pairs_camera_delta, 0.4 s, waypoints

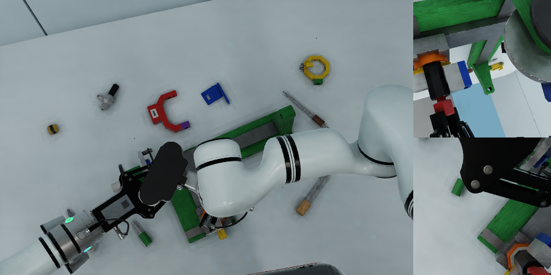R 17 133 931, -1 29 96, 44 -86 26, 18. L -73 69 885, 77 -51 38, -52 -85 -7, 28. Camera 1063, 0 -27 -96

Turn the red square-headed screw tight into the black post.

R: position x=+10 y=-4 z=+1 rotation rx=+0.2 ry=+0.6 rz=-0.3 grip=-18 | L: position x=+0 y=+0 z=+0 rotation rx=+0.0 ry=+0.0 rz=+0.1 grip=+1
